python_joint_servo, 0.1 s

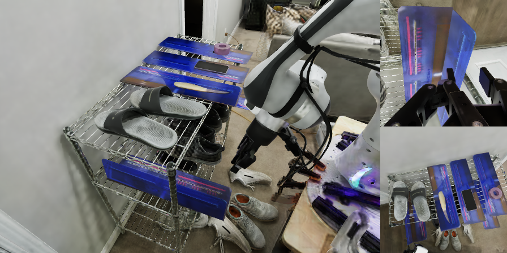R joints 108 9 -66 -155 120 163 -89, 337 245 90, 26 40 -88, -34 89 30, 36. Camera 232 658 641, 40 -60 -69, -83 -55 0
arm.servo_j([1.887, 0.165, -1.152, -2.702, 2.095, 2.841, -1.547])
arm.gripper.move(0.036)

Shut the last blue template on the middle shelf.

arm.servo_j([1.892, 0.583, -0.855, -2.517, 2.283, 2.868, -1.277])
